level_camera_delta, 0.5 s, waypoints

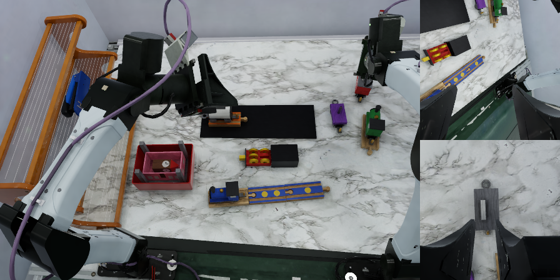R 356 755 630, 26 66 70, 95 -3 -32, 27. L -43 573 417, 77 52 38, 63 -72 -29, 70. Camera 865, -10 86 50, 99 12 0

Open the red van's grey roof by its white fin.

R504529521503498497499 L500500500500500500501
